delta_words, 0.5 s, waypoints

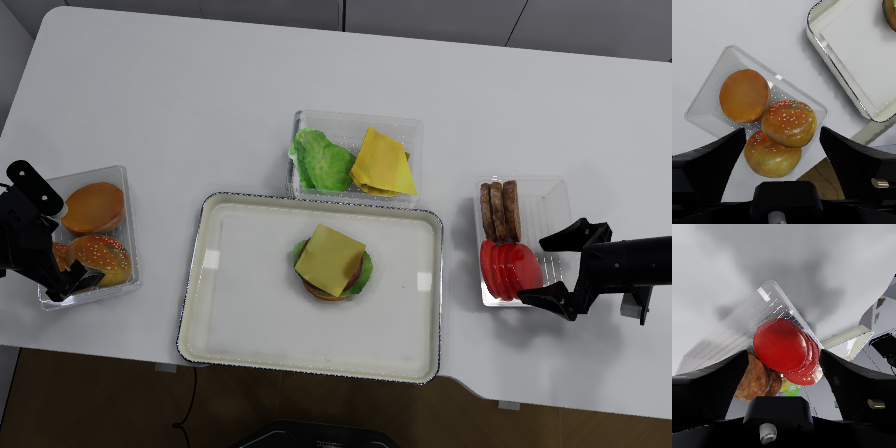R 295 701 174, -62 78 12, -50 -27 -82, 95. L -352 667 190, 22 96 18, 73 -4 -69, 98. Camera 759, 1 95 33, 100 -1 0

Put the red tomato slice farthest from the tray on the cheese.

R left 2 up 4 away 7 tipaway 1 ccw 7 tipright 7 close 1 L right 8 down 12 near 2 tipnear 2 cw 1 tipright 1 open 1
